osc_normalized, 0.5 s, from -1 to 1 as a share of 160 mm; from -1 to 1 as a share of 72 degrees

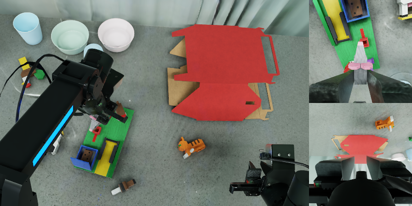R 295 -288 211, 70 -1 -71, 1 100 -1, 25. L 456 82 122, 10 -11 -99, 52 85 -4, 20. Camera 168 6 853, 40 -9 -91, -2 -100 8

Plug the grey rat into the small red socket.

[0.000, 0.000, 0.000, 0.000, 0.000, 0.000, 0.37, -0.045, 0.056, -0.218, 0.048, 0.055, 0.119, 0.80]
